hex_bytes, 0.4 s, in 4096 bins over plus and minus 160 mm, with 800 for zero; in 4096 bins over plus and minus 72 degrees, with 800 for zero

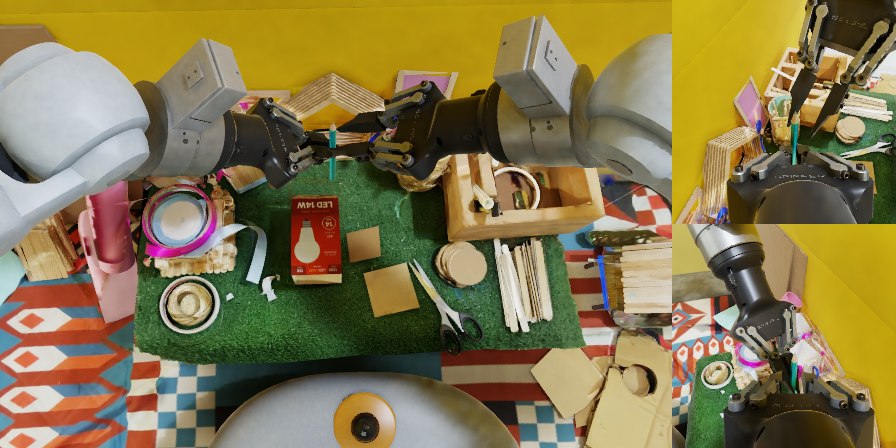R 9 486 218, -74 64 19, 26 0 97, 23. L 0 533 226, 63 74 23, 35 0 -94, 6. Camera 776, 0 97 25, 100 0 0

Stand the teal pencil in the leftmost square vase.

72B8795C483879474CC106E16DB60287B7EF772FFF
